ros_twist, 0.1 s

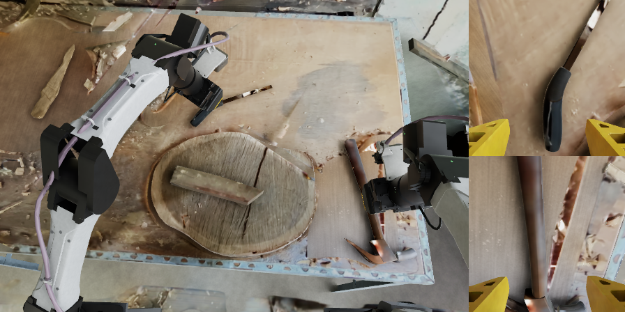R 253 -336 94, 15 -5 -99, 14 -99 8, 55. L 515 67 88, 31 -20 -93, -60 -80 -3, 56. Camera 41 -31 805, 39 2 -92, 2 -100 -1

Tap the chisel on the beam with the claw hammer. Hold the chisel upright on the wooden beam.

right_twist: {linear: {x: -0.035, y: 0.010, z: -0.176}, angular: {x: 0.05, y: 0.71, z: 0.04}}
right_gripper: {position: 0.055}
left_twist: {linear: {x: -0.003, y: -0.001, z: -0.143}, angular: {x: 0.08, y: 0.23, z: -0.09}}
left_gripper: {position: 0.055}
